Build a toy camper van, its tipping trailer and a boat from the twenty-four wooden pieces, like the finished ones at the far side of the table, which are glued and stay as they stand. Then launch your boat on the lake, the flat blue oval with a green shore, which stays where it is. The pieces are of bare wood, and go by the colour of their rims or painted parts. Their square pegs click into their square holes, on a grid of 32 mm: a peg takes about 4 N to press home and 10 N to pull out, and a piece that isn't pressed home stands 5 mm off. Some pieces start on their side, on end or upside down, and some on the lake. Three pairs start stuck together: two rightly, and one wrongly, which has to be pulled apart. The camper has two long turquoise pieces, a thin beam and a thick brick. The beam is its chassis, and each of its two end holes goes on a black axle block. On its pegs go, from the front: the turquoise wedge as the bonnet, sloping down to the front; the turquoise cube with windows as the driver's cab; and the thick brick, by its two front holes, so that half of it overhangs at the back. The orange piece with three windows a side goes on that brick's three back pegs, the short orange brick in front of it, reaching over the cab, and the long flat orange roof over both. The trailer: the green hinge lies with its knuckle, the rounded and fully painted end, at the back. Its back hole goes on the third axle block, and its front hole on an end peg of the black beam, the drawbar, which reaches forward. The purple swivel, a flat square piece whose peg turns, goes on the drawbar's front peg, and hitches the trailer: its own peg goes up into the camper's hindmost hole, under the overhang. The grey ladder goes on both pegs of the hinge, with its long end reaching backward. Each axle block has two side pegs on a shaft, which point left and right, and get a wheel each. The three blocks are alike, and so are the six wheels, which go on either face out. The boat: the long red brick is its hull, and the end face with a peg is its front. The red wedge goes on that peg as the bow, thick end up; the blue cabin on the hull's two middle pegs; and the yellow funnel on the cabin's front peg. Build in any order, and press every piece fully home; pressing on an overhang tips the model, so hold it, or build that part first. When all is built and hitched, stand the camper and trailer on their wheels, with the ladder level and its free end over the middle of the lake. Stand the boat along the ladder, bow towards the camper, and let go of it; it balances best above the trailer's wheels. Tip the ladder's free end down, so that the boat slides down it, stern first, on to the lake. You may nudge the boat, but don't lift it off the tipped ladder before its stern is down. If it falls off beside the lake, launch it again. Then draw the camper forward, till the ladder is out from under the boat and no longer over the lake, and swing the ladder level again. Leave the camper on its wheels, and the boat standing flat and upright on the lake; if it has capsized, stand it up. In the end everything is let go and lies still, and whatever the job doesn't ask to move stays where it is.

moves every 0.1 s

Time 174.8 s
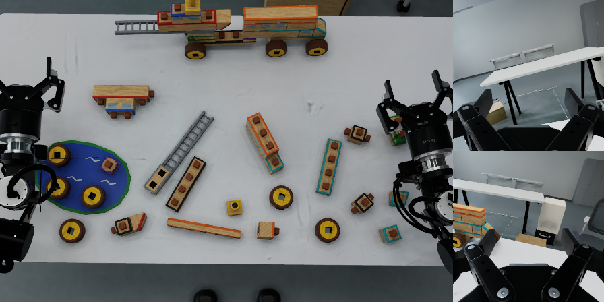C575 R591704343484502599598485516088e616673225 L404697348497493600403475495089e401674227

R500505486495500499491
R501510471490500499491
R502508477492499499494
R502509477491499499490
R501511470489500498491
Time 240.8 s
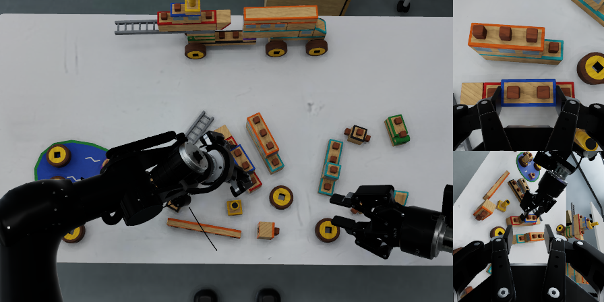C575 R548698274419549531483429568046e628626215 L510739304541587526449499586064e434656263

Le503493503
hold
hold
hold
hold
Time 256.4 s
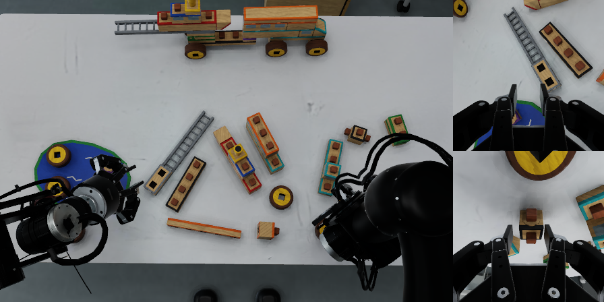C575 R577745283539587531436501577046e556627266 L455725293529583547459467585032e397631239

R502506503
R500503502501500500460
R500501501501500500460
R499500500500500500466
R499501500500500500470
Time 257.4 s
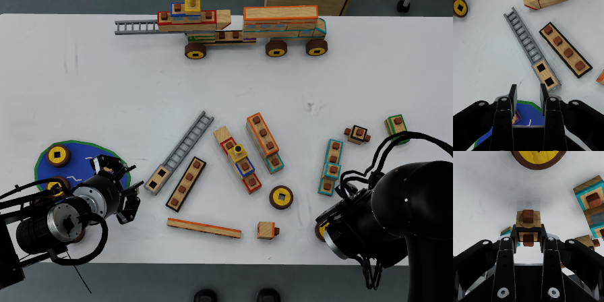C575 R577740283536588530438499578032e558621265 L455725293529583547459467585032e397631239

R484483503498507515490
R484490502497508517490
R484492503497509517490
R484495502497509517490
R483496504498509518490
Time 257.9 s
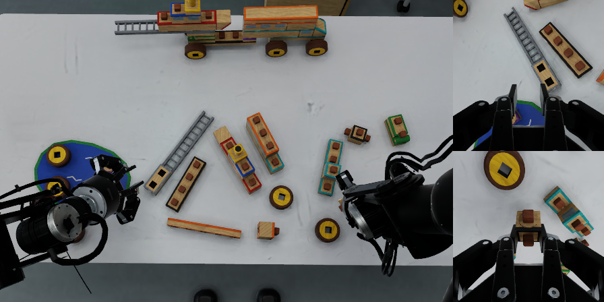C575 R568736283511597520452487587032e571612262 L455725293529583547459467585032e397631239

R484497503497509518490
R484497502497509517490
R484498502497509517490
R484499502497509517490
R485499503497509517490
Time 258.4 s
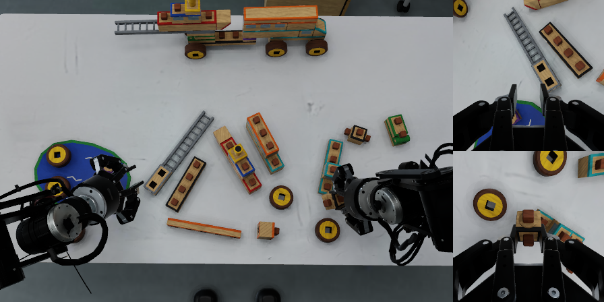C575 R559736284483597515471480594032e585613260 L455725293529583547459467585032e397631239

R484499502496509517490
R484498502496509517490
R484498502497509517490
R485499502497509517490
R485500502497509517490
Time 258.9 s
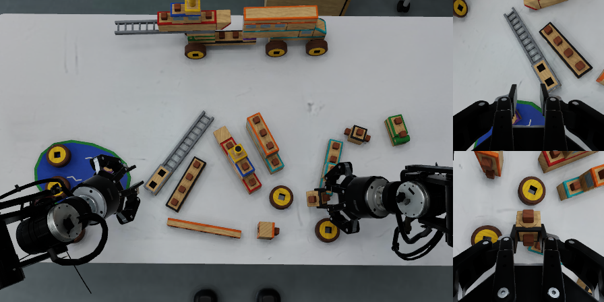C575 R549735284455588514492481598032e595620258 L455725293529583547459467585032e397631239

R485499502497509517490
R484499502496509517490
R485499502496509517490
R485500502497509517490e516524495
R485500501496509517490e514526495
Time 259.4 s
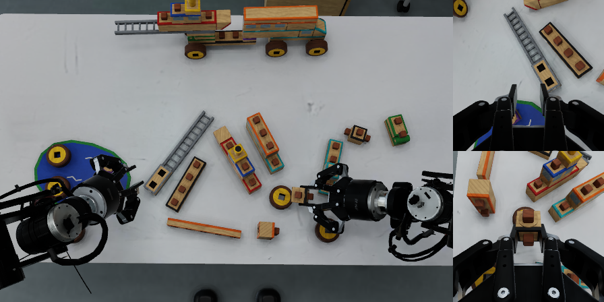C575 R540734285432571517512488598032e602631257 L455725293529583547459467585032e397631239

R485500501496509517490
R487502502497508515490
R488503501497507513490
R490502500497505510490
R494504499498503506490
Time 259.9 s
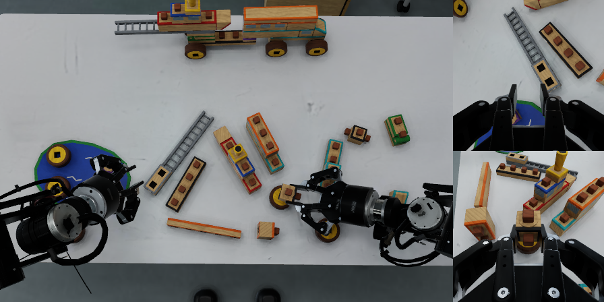C575 R534735286420555523526497597032e604642256 L455725293529583547459467585032e397631239

R496506500500501504490
R496506500500501503490
R496506500499502503490
R496506501499502503490
R498504501e503510496
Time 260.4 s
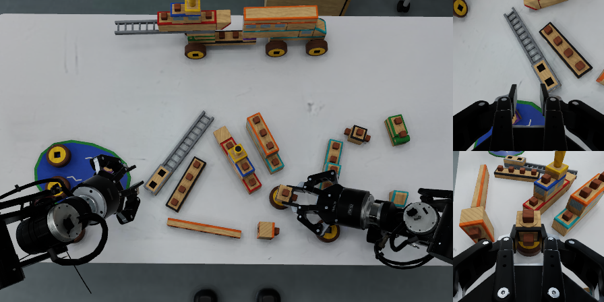C575 R532738286418551525528500596032e604647256 L455725293529583547459467585032e397631239

Re504506496
hold
hold
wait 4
R500501500500497500490
R500502500500494500490
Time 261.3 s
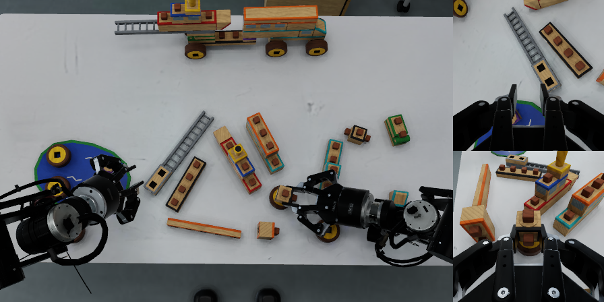C575 R533739286417551522526500597032e605648255 L455725293529583547459467585032e397631239

R499503501501496501490
R499504501
R499504499
R498503499
R498503499
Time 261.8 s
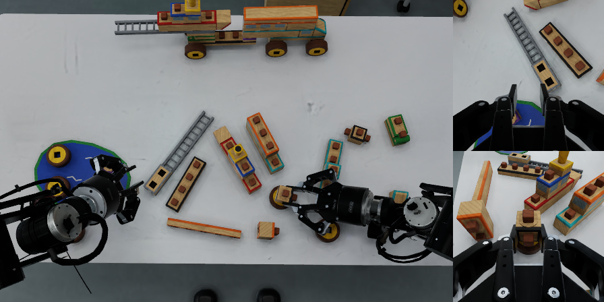C575 R533740286416550521524499597032e604650255 L455725293529583547459467585032e397631239

R498504499e503506496
R499504499e504505496
R501502500
hold
hold
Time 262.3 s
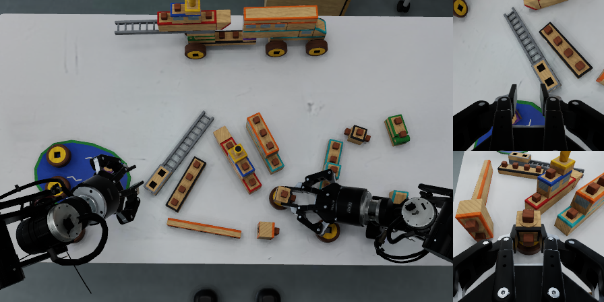C575 R532741286416550521523499597032e604652254 L455725293529583547459467585032e397631239

hold
R500503500499499499490
R500505500499498498490
R500506499
R501507498499500498490
R501505498
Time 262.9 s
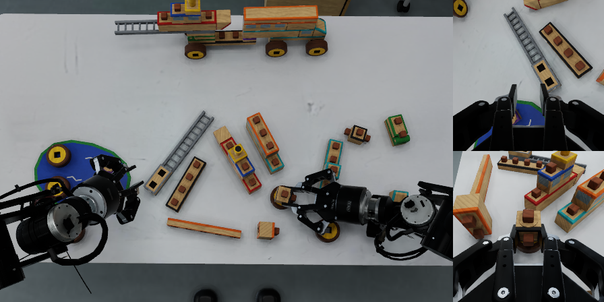C575 R533743286417552519522500597032e603653254 L455725293529583547459467585032e397631239

R500503498
R500503498
R500503498
R500503498
R500503498
R501503498
R501503498
R501503497
R501503498
R501503498
R501503497
R501503498
R501503498500499499516 L492503503496493500500
R501503497500499499516 L485506505492486499500
R501502497499499500514 L482506508493484499508
R499498501 L482507508493485499508
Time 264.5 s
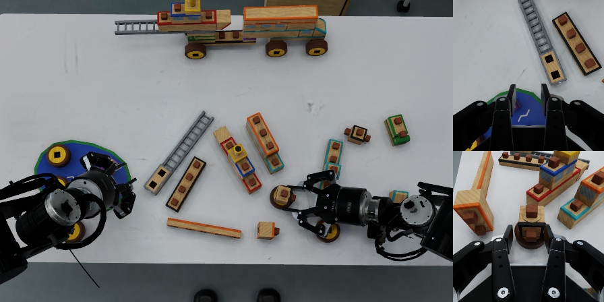C575 R534744285417553518522501598046e604653254 L450728295522588543443476578036e397631240

R498498501 L482508506492485499509
R498499501 L482508506492484499505
R511491497501501500500 L482508507492484500505e507497509
R524483494 L482508507492485500500e509495511
R521488497 L489503506496492500500
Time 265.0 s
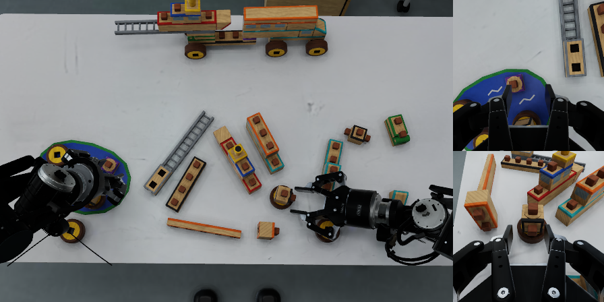C575 R538741284417553519522500597046e608649252 L441732297512593534423487562045e400631243

R517487491503505499500e521486483 L491503505496493500500
R517481481505509498500e528480475 L489506504494490499500
R520480481505511498500 L489505506495490499500
R518481480505512498500 L490514505496491500500e511500512
R516483481506512498500 L492521506496492500500e514503516
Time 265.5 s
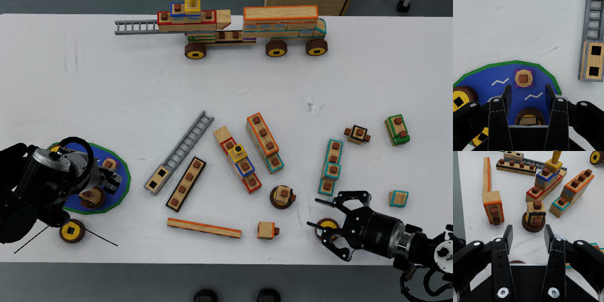C575 R546732276424553538537488592046e618641241 L436736299508596528413493549045e403631247

R513485481504510499500 L494520507497494500500
R509493489502506499500 L497512504498497500500
R507495491502505499500 L498506499
R507494490502506499500
R507494489501506499500 Le505494504
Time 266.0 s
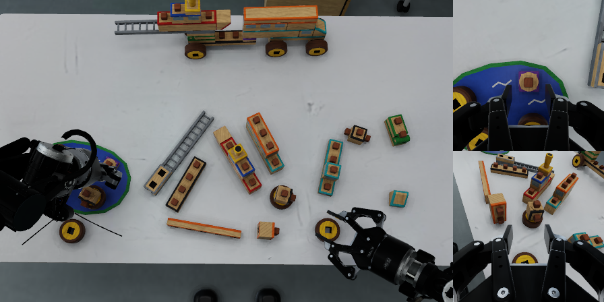C575 R550727270429551549547482586046e623638234 L435740301507596525411495546045e406633250

R507495491501504499500 Le506493504
R506497493501503499500 L500499502
R505498494501504499500
R504498493501503499500
R505498493501503499500e506500486
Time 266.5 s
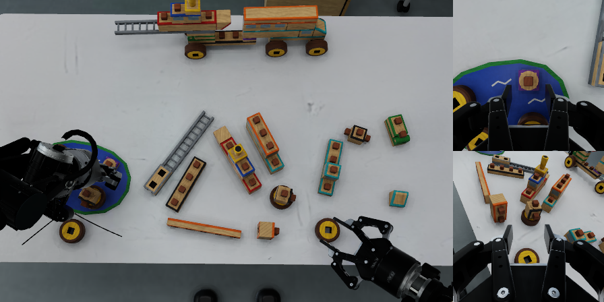C575 R551724267433550555551478583046e625638230 L435741301507596525412494546045e407632251

R505498494501503499500e506500485
R504499497 Le505493503
R502500499 Le505494503
hold
hold
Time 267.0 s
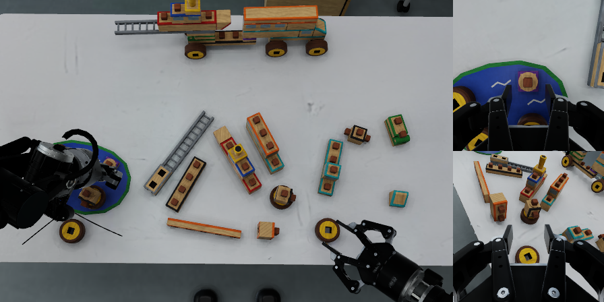C575 R552724266434550556553478582047e626638227 L435740301507596526412495546045e408631252

hold
hold
hold
hold
hold
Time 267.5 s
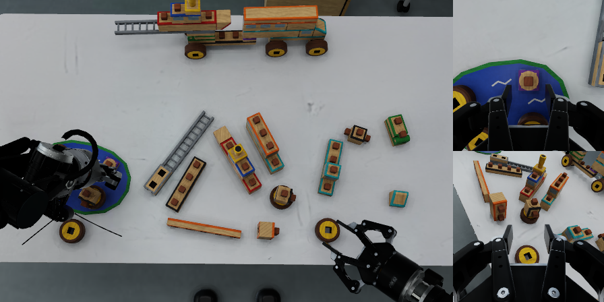C575 R552724266434550556553478582047e626638227 L435741301507596525412494546045e408631252

L501509502500500498500
L502519505499501497500
L501520503498501498500
L501516502
L500511502499501499500
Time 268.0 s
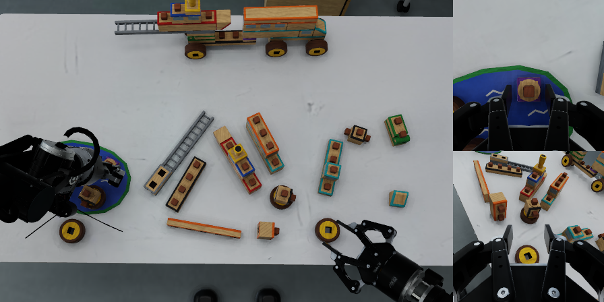C575 R552724266434550556553478582047e626638227 L436747303511596524412498547045e410636254

L500508501
L499504500499500500460
L500502498499500500460
L500501499500500500468
L500501499500500500470
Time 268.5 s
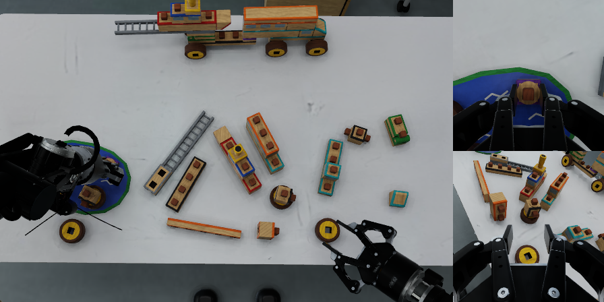C575 R552724266434550556553478582047e626638227 L436748304512596524412499548030e411637255

L500501498500500500470
L500501498500500500470
L501487498
L501472497
L512471496
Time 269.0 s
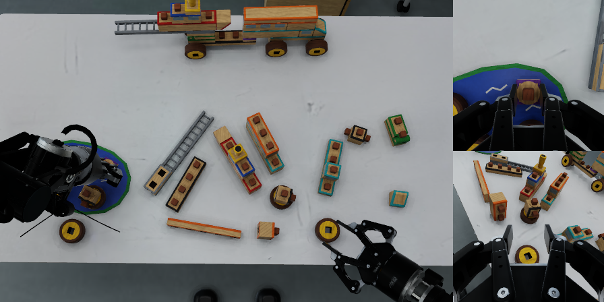C575 R552724266434550556553478582047e626638227 L437743302511597523412499548030e410633253

L524479490e504481500
L530485485e507485503
L530490486500502500490
L533495485
L534498484
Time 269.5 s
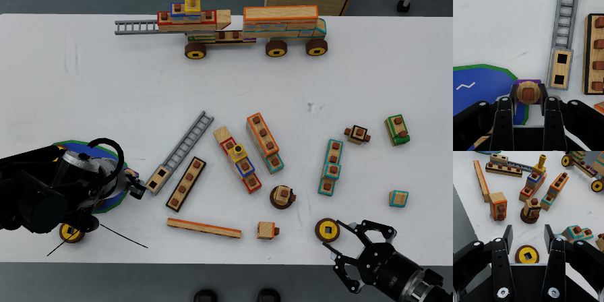C575 R552724266434550556553478582047e626638227 L451737294512597523412499547030e413628255

L521499490
L521498490
L527498487
L533498483
L521499489
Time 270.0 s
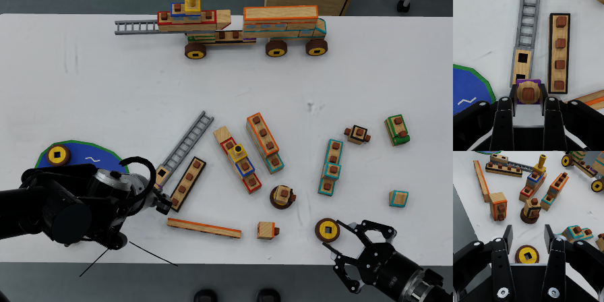C575 R552724266434550556553478582047e626638227 L463737287512597523412500548030e418629258

L517499492
L517500493
L518501492
L514501493499501499490
L511501494
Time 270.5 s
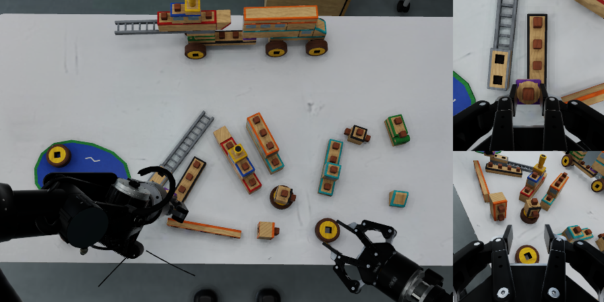C575 R552724266434550556553478582047e626638227 L471737284513597522412500548030e422630260

L507503497
L504505498e509500504
L503506498e509500504
L502506500
L503506500
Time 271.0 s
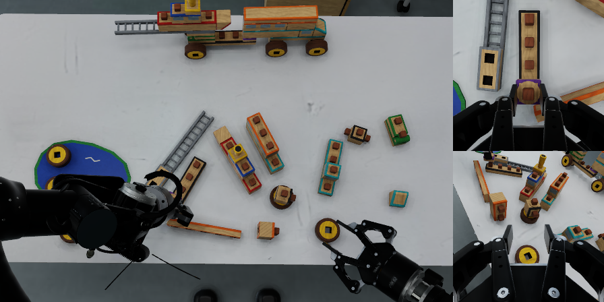C575 R552724266434550556553478582047e626638227 L473740282513597522413501548030e425631262

L502505500
L501502500
L499500501
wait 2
L500501502501500501490
L500501503
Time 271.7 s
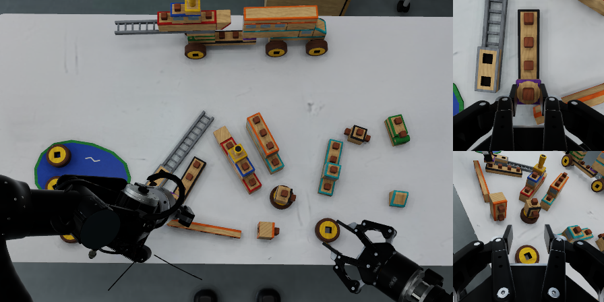C575 R552724266434550556553478582047e626638227 L473741282512597523413500548030e426632262

L500503501
L500504501
L500504500
L500504500
L500505500
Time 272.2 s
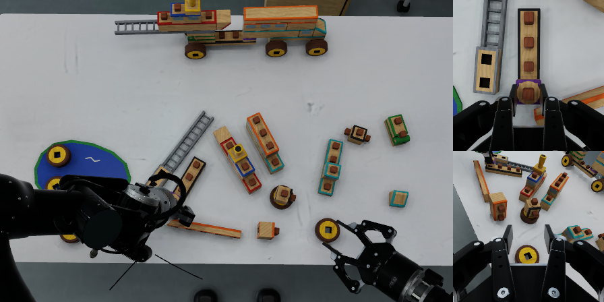C575 R552724266434550556553478582047e626638227 L473743283512597523413500549030e426633263

L500505499
L500503499
hold
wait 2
L500502500
L499504500
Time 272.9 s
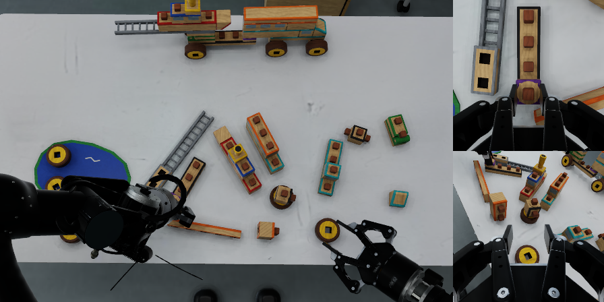C575 R552724266434550556553478582047e626638227 L473744283512597523413500549030e426634263

L499506498499501500490
L498506496
L499504497
L499504497
L498504497
L498504497
L499504497
L499504497
L498504497
L498503497
L499503497
L499504497
L498504497
L498503497
L499503497
R503504501497494496505 L499504497499500500517
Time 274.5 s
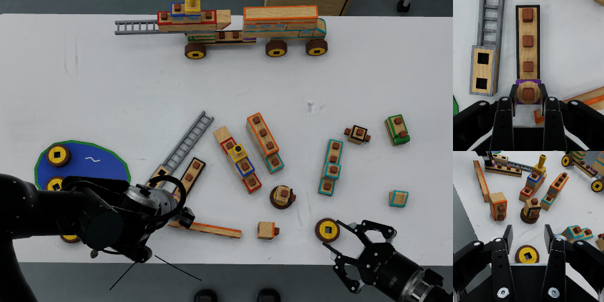C575 R552724265434552554551479583047e626637227 L473745282513597523413500549031e427635263

R506508502494488492505 L498504497499500500517
R510507508495487490508 L498503497499500501513
R510506508496487490506
R509506507496487491509
R509507508495487491506 L501499502
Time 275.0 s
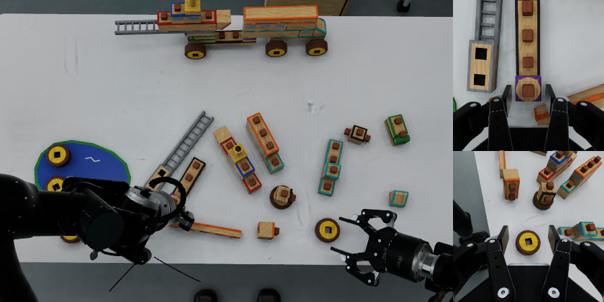C575 R557729266433568530526483595059e625631227 L472746281512597521413500549045e426635263

R508507508495487491508 L497485499
R507507507496487491506 L494471495
R503504505498492494500 L495477498
R502503505498493496500 L486482503
R504504503496491495500 L476480504
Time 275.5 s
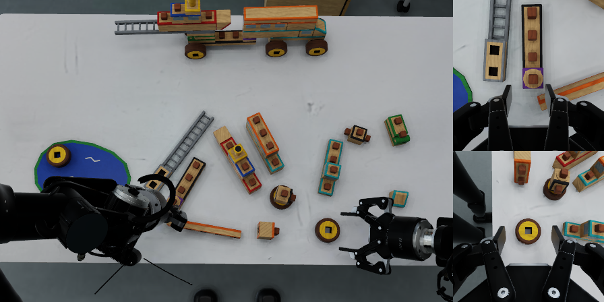C575 R560732267438578513507489599065e623630233 L468736281512597521413500550045e421627259

R505505506497491494500 L470477507
R502503504499495496500 L481485505
R502504503498494496500 L479487507
R503505502496492495500 L473485507
R504506505497492495500 L468484510
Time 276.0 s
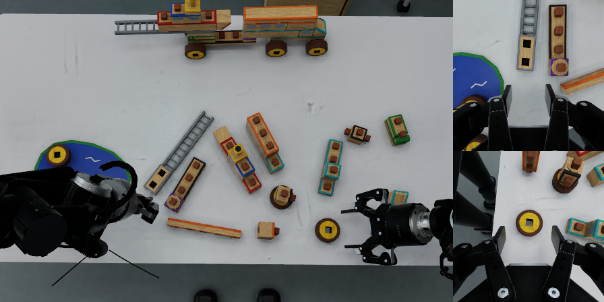C575 R562735268444583500493495600065e620630238 L456728283512597521414500551045e412620252

R502504504498494496500 L478488508
R499507502499495497500 L481490507
R498509501499496498500 L482491505
R498510500499497498500 L483491506
R498509500499497498500 L487493505e498491493
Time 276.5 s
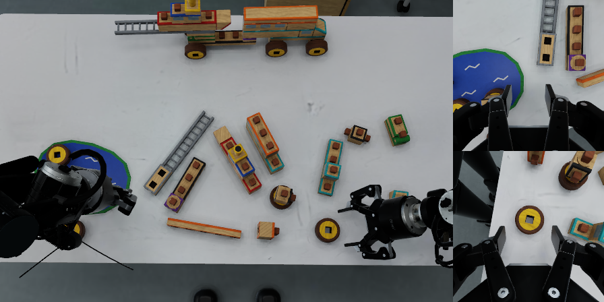C575 R562738269449586494486498599065e616631244 L447724286512597521413500550045e407617245

R498507500e490500512 L489494504e500491495
R499506500e490498511 L491495504
R500505501500498499500 L492496503
R499504501499498499500 L492496502
R499504501 L492496502
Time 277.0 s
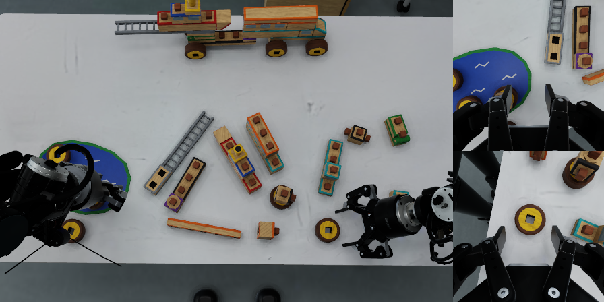C575 R561741269450586492484499599065e613631248 L443721287512597521413500550045e406614243

R499504500500498499500 L492496503e504491498
R499503500 L494498502e506490500
L498498502
Re495498504
Re496498504
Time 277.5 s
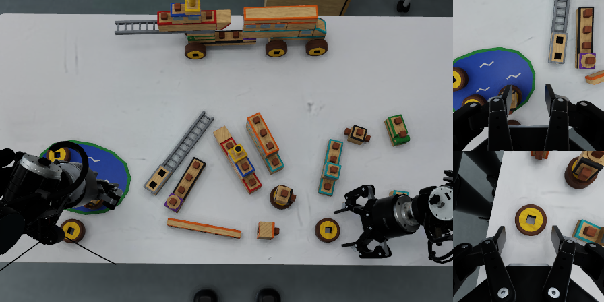C575 R561742269451587491482500598065e612632249 L442720288512597522413500550045e407612243

hold
hold
hold
hold
R495509499
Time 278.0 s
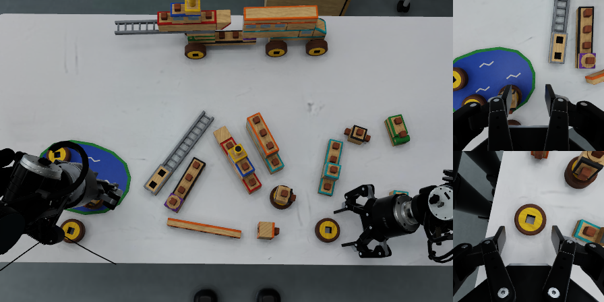C575 R561742269451587492482499598065e611632249 L442721288512597522413500550045e407612243

R490517498
R490517496
R493513497
R495509499
R496507499
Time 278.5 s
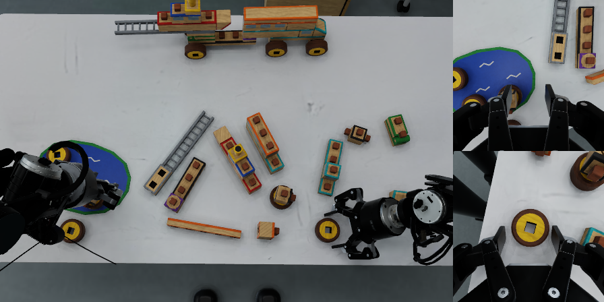C575 R557749268451587491482499598065e608637253 L442721288512597522413500550045e407612243

R498503500499501500460
R499501499499501500460
R500500499500500500460
R500500499500500500460
R500500499500500500460
